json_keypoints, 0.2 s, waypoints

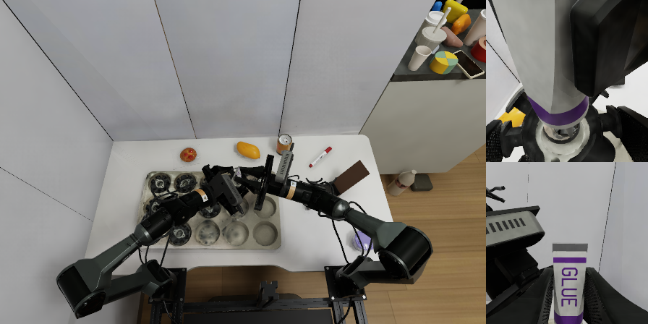R 236 37 406, 25 95 19, 96 -27 10, 23. L 253 51 329, 58 -67 -47, -81 -53 -25, 83. Camera -111 17 1082, 50 2 -87, -1 -100 -3
{"right": {"points": [206.7, -76.7, 383.4, 215.5, 43.1, 404.3, 257.1, 31.5, 408.4]}, "left": {"points": [183.6, 131.3, 384.6, 211.7, 23.8, 315.9, 294.9, 78.6, 341.2]}}

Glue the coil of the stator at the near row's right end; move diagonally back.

{"right": {"points": [210.5, -90.7, 419.0, 222.9, 27.4, 441.9, 252.0, 20.0, 444.8]}, "left": {"points": [191.8, 126.4, 374.1, 222.6, 26.8, 299.9, 295.7, 71.4, 323.5]}}
